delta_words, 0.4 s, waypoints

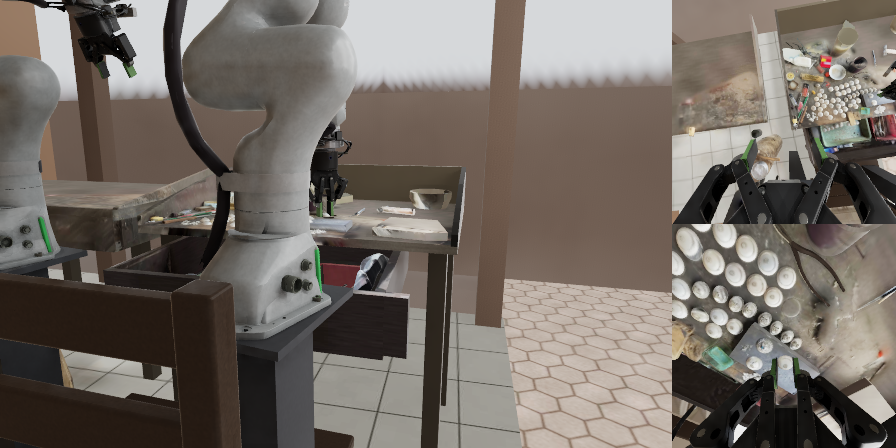R -31 220 1217, 1 100 0, 88 -1 47, 26. L -567 -135 1251, 17 87 46, 92 2 -39, 88. Camera 261, 0 21 98, 100 0 0

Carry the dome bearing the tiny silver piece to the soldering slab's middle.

R left 2 up 9 near 7 tipaway 0 close 26
